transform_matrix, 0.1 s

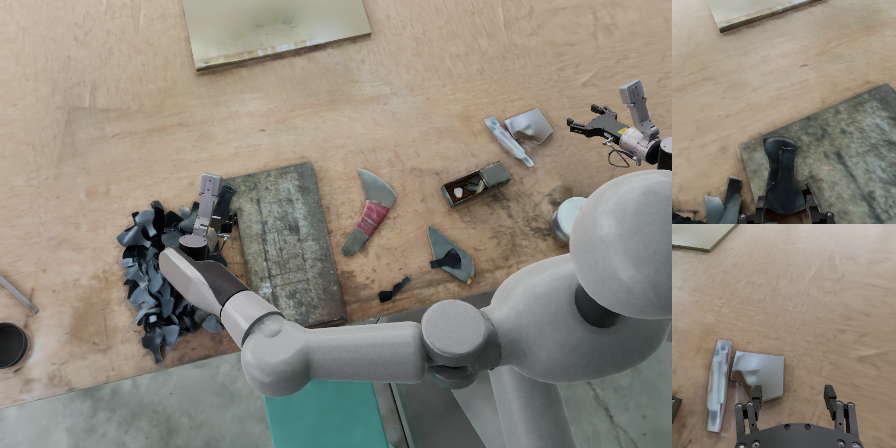R 461 -332 130, 80 22 -56, 26 -96 -1, 69. L 463 610 57, 60 -20 -78, -42 -91 -9, 48. Camera -23 440 1379, 28 -8 -96, -26 -97 0
right matrix: 0.542 0.264 0.798 0.461 0.138 -0.965 0.225 -0.332 0.829 -0.012 -0.559 0.130; gripper: 0.069
left matrix: 0.687 -0.415 0.596 0.463 -0.375 -0.905 -0.199 0.610 0.623 -0.087 -0.778 0.057; gripper: 0.048

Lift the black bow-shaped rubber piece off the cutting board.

left matrix: 0.688 -0.416 0.595 0.465 -0.374 -0.906 -0.201 0.608 0.622 -0.084 -0.779 0.055; gripper: 0.046
